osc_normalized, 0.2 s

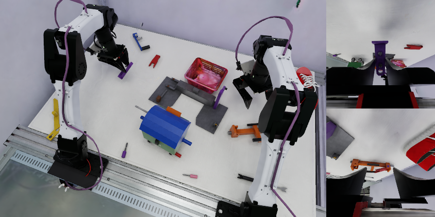R 422 -257 92, 3 -10 -99, 65 -75 10, 87. L 400 298 98, -2 -19 -98, 100 -7 -1, 31. Camera -153 -67 800, 50 17 -85, 33 -94 1

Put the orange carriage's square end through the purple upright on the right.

[-0.062, -0.015, -0.059, -0.012, 0.077, -0.133, -0.99, 0.106, 0.037, 0.049, -0.175, -0.004, 0.076, 1.00]
